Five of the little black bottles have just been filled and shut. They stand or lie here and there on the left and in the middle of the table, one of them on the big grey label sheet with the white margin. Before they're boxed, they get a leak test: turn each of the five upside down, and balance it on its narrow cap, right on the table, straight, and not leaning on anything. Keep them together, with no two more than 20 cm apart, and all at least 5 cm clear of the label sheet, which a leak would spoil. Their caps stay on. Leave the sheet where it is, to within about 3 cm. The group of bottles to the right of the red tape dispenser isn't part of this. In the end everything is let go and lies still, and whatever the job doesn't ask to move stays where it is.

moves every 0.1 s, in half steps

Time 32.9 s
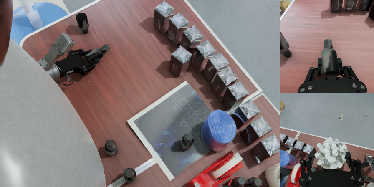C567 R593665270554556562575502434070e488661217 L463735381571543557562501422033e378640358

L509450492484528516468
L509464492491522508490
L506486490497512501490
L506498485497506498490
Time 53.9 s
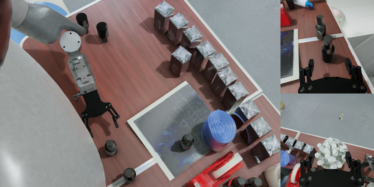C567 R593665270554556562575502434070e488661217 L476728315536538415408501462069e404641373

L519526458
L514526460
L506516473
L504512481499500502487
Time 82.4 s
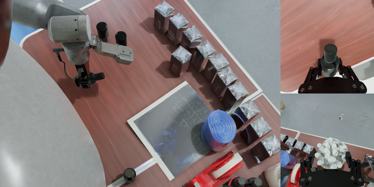C567 R593665270554556562575502434070e488661217 L460723355497600499508499400033e389633373

L447504544502492520490
L456526532500490523490
L456546525497488530490e546498524
L476534521498494520490e540494523
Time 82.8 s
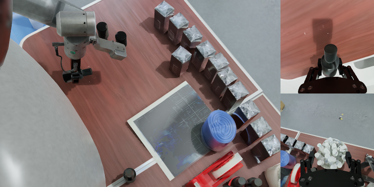C567 R593665270554556562575502434070e488661217 L450728360481598496515499401033e393631377

L496532516500492521490
L496544502495486529490
L504540500495490520490
L508526507499496513490
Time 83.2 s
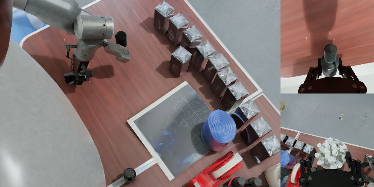C567 R593665270554556562575502434070e488661217 L449736362465593492523500403033e405634379

L502518501498498508490e535496511
L502514501e523490513
L499506506502502501517
L497500505502502501517
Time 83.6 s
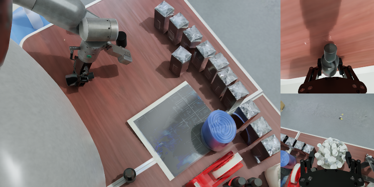C567 R593665270554556562575502434070e488661217 L450738362463593491524500403034e410634380

L497500501500500500514
Le513480517
L496500500503500490500e495468520
L497498510506502481500
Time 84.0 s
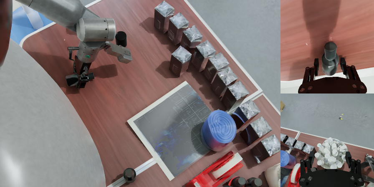C567 R593665270554556562575502434070e488661217 L450738363467594493524501403048e410631382

L489502496506500473500
L488502493506500469500
L485502489504500468500
L484502491505500466500
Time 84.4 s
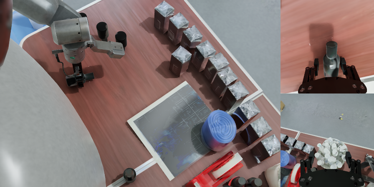C567 R593665270554556562575502434070e488661217 L451738364490600499524502403048e398624383

L481502489504500468500
L477502487503500470500
L482504487504502468500
L480504486504502468500
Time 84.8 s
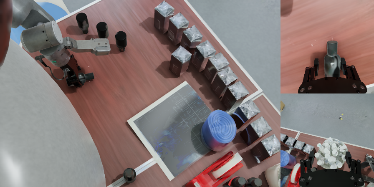C567 R593665270554556562575502434070e488661217 L452738364521598507524502403048e388616383

L479504484503502470500
L479506484503502470500
L481506485503502467500
L478508485503502470500
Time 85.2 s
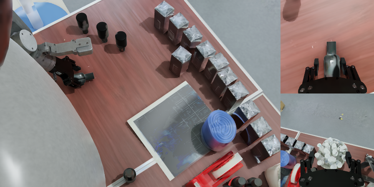C567 R593665270554556562575502434070e488661217 L452737364545588513524502403048e384614382

L478508485505502471500
L484508484504502468500
L484508484504502468500
L484508484504504468500
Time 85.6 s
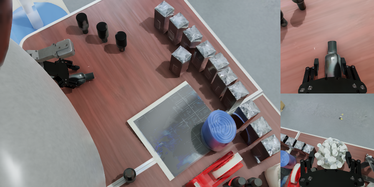C567 R593665270554556562575502434070e488661217 L451737365564575518525502403048e383618379

L485508482504504468500
L487508483504504468500
L488508481504504468500
L489508482504504468500
